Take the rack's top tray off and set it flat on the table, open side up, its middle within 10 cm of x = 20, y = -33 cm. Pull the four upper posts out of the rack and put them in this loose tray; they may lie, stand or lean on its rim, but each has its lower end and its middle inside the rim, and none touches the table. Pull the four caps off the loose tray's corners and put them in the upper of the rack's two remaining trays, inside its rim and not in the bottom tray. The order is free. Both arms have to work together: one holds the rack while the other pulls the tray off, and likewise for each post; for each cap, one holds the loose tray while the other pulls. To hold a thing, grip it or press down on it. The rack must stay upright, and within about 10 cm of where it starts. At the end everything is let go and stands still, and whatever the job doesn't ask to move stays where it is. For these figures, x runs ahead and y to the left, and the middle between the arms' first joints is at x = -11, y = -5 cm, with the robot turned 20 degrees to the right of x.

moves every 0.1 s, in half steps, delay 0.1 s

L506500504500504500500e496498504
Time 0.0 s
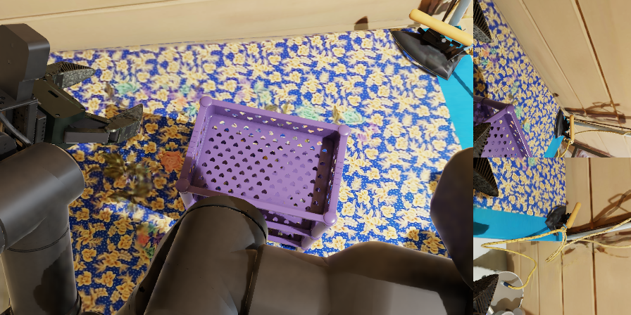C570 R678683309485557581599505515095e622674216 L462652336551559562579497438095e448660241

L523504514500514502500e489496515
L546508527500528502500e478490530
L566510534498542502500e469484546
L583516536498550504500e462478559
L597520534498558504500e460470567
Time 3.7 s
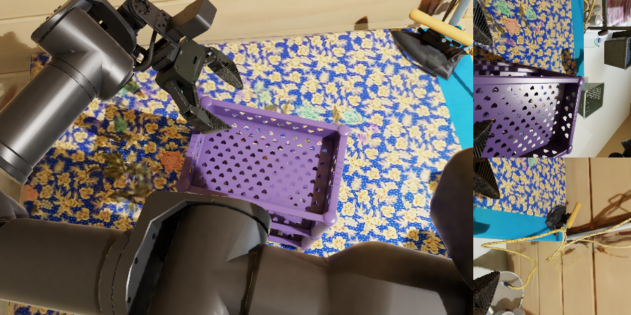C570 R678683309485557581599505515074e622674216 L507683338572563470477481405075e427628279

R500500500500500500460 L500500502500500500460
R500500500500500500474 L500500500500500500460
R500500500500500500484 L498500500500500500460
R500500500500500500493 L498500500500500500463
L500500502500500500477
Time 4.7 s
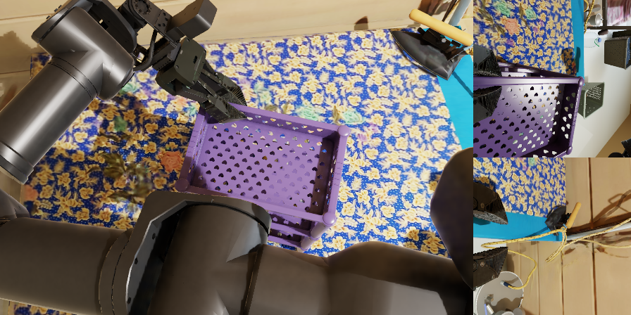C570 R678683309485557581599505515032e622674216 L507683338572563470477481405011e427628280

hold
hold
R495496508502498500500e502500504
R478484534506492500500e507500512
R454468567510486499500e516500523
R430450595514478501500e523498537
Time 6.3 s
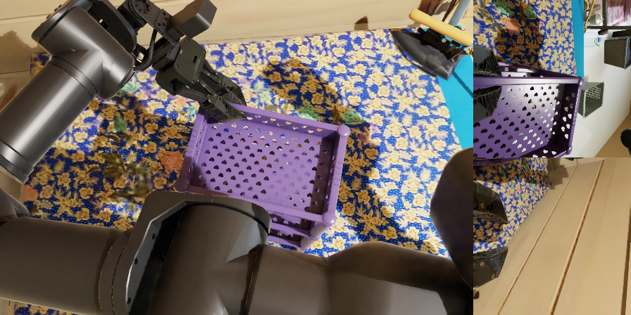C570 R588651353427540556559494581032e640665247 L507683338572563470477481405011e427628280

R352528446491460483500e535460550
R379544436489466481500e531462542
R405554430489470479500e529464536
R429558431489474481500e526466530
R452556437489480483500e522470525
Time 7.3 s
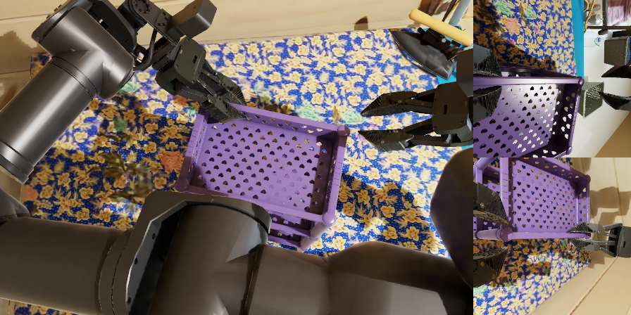C570 R554671328425564518523500597032e650652261 L507683338572563470477481405011e427628280

hold
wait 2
R490512503e494504500
R468536506e482514503
R460542505e478518503
R476526496e488510501
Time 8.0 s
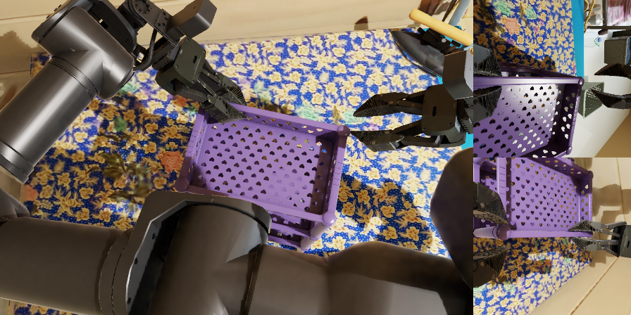C570 R549676329426564518523499597032e649653261 L507683338572563470477481405011e427628280

R494508498
hold
hold
hold
R500502500500498500468
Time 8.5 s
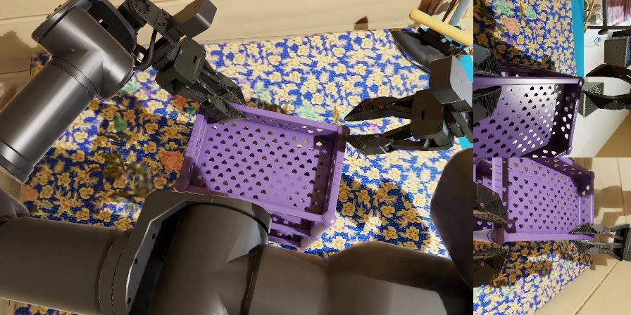C570 R548676328426564518523500597032e648654261 L507683338572563470477481405011e427628280

R500500500500498500468
R502500500500500500478
R500500500500500500483
R500500500500500500483
R500500500500500500483
R500490500
R500482500
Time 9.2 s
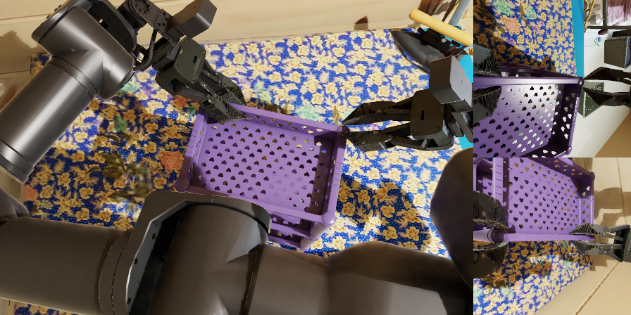C570 R548677328425564517523500597018e648654262 L507683338572563470477480405011e427628280

R500474502
R500472502
R498480502
R498490502
R498496500
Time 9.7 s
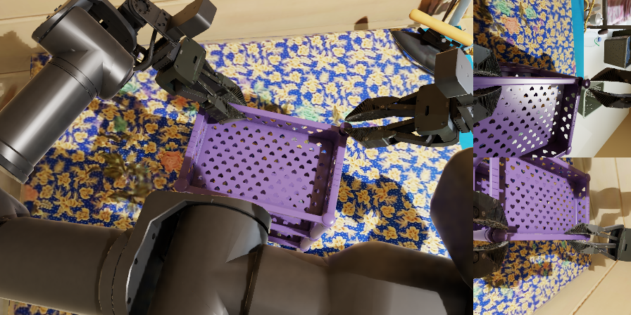C570 R548673328426564517523500597018e648653263 L507683338572563470477480405011e427628280

hold
R500496500
R500496500
R498496500
R498496500
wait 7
R514496497500502502490e515494487
R543484491504508506490e549480459
R569474487507512508490e576464435
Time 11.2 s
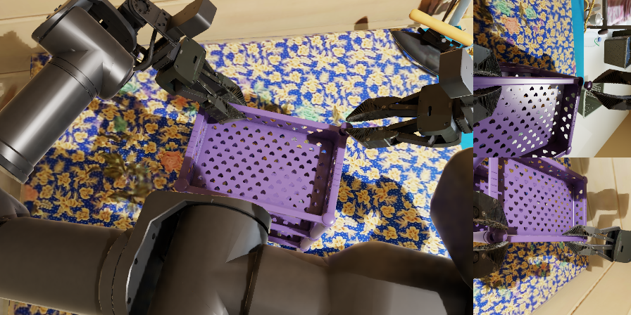C570 R550670327424562519524499597018e651652261 L507683338572563470477480405011e427628280

R561480488504510506490e562466442
R534496498502506500490e528482472
R512504499
hold
hold
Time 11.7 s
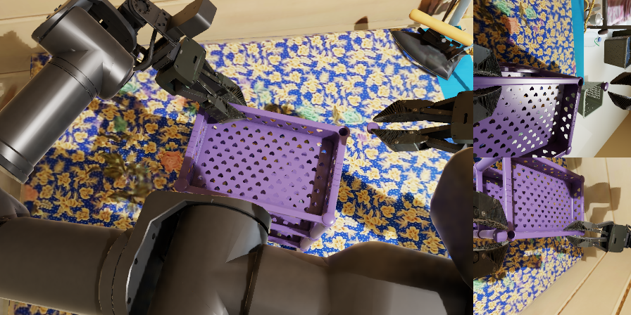C570 R558667326423559524528498596018e660647251 L507683338572563470477480405011e427628280

hold
R502516494e503502488
R500548476502504500490e513502461
R496588446e525498428
R492610412e530490412
R489604395492502503490e530482410
R487582395492502505490e527476422
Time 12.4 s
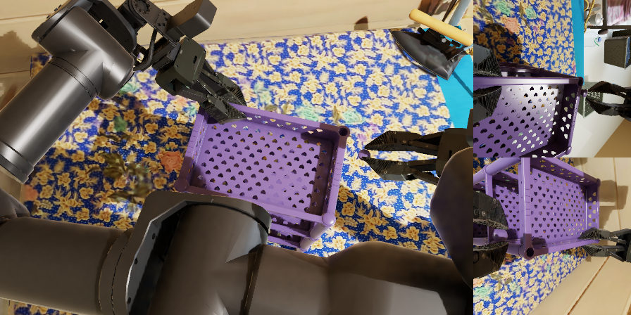C570 R556684313423557528531495595018e664646239 L507683338572563470477480405011e427628280

R493554422492502503490e517480449
R497526460494500500490e506492478
R499508488
R500502496
hold
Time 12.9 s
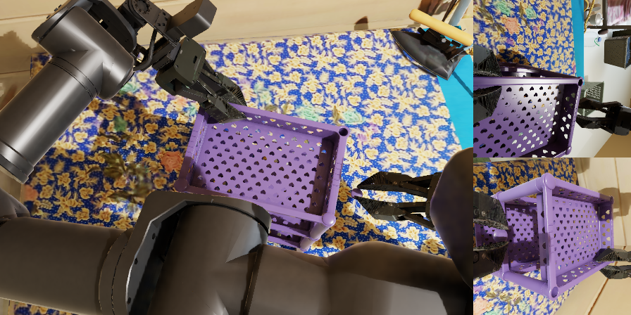C570 R555690304423557527532499595018e665645232 L507683338572563470477480405011e427628280

hold
R491512509498502502490e490512507
R464538535498508504490e470542524
R430568557498512506490e439572548
R393586553496508506490e414586564
R372590541e403578573
R373574523500498500490e408560566
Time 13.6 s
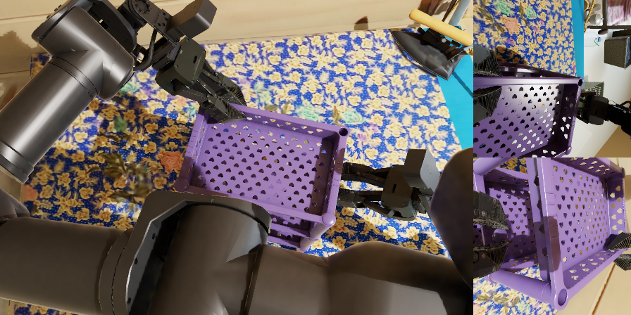C570 R537708315423556532539501592018e654657240 L507683338572563470477480405011e427628280

R410544508e437534544
R458516501e473514520
R492506503
hold
hold
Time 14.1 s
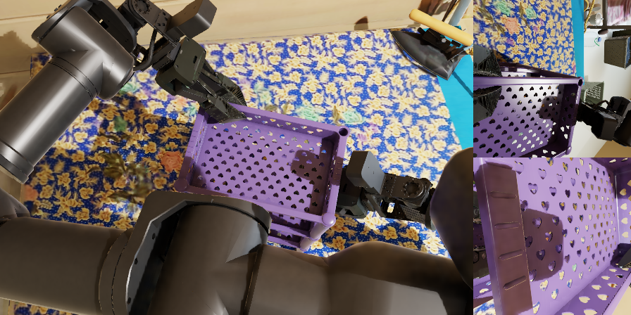C570 R526713316423556531538501593018e644663248 L507683338572563470477480405011e427628280

hold
R500502502502500500515
R500500502502500500515
R500502500500500498512
R502502500500500498505
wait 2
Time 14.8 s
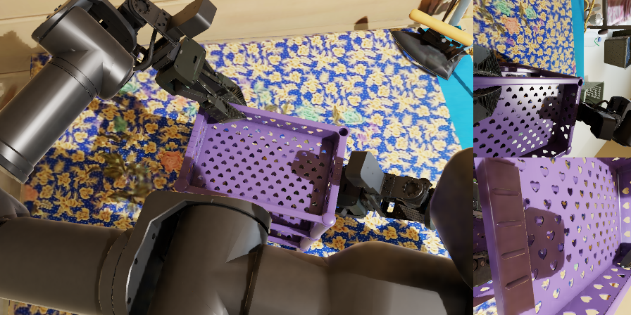C570 R526714317423556531537500593031e646661248 L507683338572563470477480405011e427628280

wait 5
R510494495500496500500e512492501
R535480482498486498500e543468509
R574462467496474494500e577434515
R607442459495466492500e601400513
R629426449495464488500e608378501
R634420441493468486500e599368483
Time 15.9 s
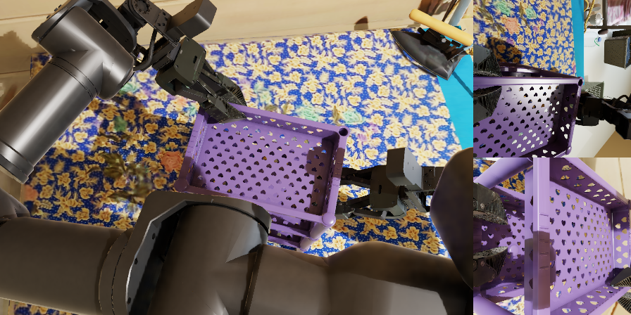C570 R544702304420560507512505599031e660646249 L507683338572563470477480405011e427628280

R620416440493474488500e580376468
R597430449495480490500e556400462
R560454470498490494500e532436472
R525482490e513474487
R506498498
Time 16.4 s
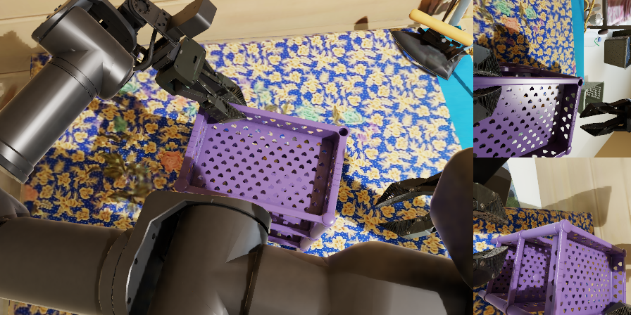C570 R563687292424564492498510599031e674625245 L507683338572563470477480405011e427628280

R502500500
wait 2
R472478504502494502500e492508523
R416432502510482503500e471522576
R377392490520470505500e452526614
R399404483520472505500e453516599
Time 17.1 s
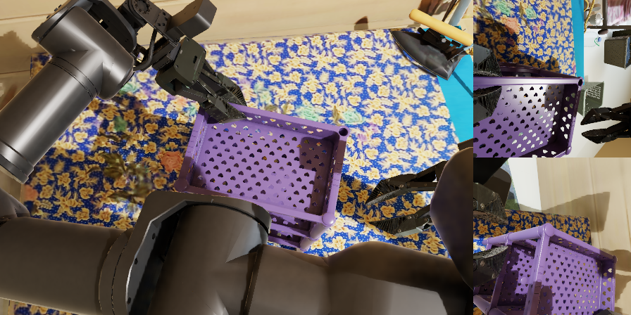C570 R550677291424564487487505599031e671627252 L507683338572563470477480405011e427628280

R451452491512486503500e475506550
R488488501
hold
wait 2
R490512501e493508509
R470536496e479526515
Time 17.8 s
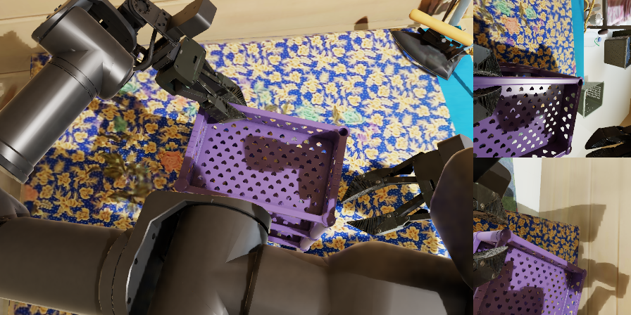C570 R543672291424564486481499598031e666629262 L507683338572563470477480405011e427628280

R463544488498502500500e475534516
R477526486e485520509
R493508492
hold
hold
